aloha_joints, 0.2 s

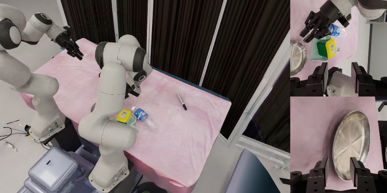R joints 18 31 4 -123 37 110 66, 324 26 46, -70 36 -61, -55 27 79, 28. L joints 25 -25 11 -151 -44 88 0, 314 249 322, 4 -86 -50, 3 -50 86, 30. Camera -312 -667 1160, 53 37 -76, 58 -82 0
[0.429, -0.435, 0.195, -2.632, -0.762, 1.539, -0.006, 0.36, 0.315, 0.539, 0.073, -2.142, 0.654, 1.916, 1.155, 0.33]

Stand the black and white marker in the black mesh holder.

[0.429, -0.435, 0.195, -2.632, -0.762, 1.539, -0.006, 0.35, 0.292, 0.441, 0.038, -2.106, 0.589, 1.795, 1.233, 0.33]
